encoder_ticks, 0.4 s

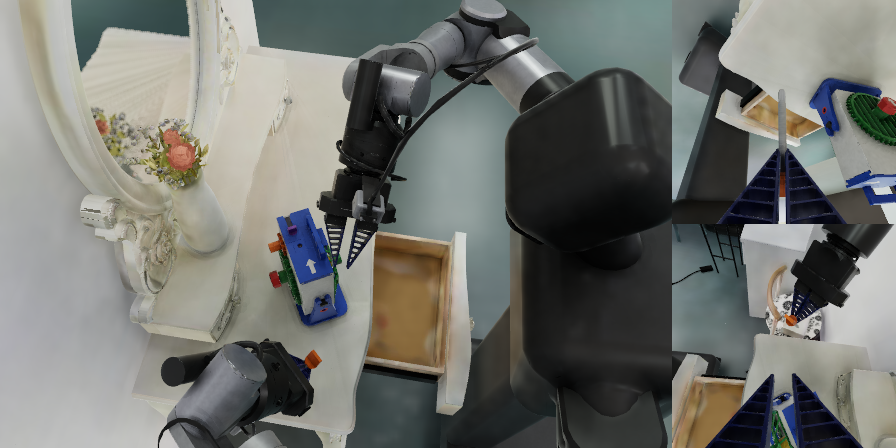R joints -50 -70 25 -127 -103 64 -128, 325 -49 317, 9 75 -66, 98 6 21, 20. L joints -82 58 -72 -79 120 79 8, 367 99 199, -25 -38 -89, 71 -69 10, 7. Camera 280 334 1124, 7 -49 -87, -99 -14 0
1483,1247,2327,604,875,2771,594,20,1111,2703,1234,1147,3409,2951,2144,7

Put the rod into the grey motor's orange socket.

1338,1329,2421,575,1020,2843,607,19,1122,2701,1263,1171,3416,2978,2096,0
